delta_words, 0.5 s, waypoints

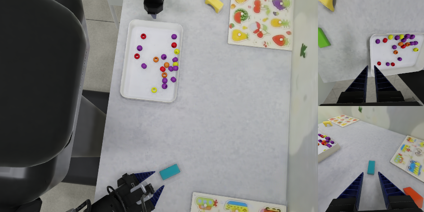R -5 859 -68, 68 58 45, 55 0 -84, 47. L -11 839 446, 7 99 -14, -11 -14 -98, 20. Camera 923, 0 98 17, 100 0 0

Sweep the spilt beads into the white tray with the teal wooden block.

R left 2 up 10 near 1 tipaway 0 open 1 L right 1 up 10 away 3 tipaway 0 open 1
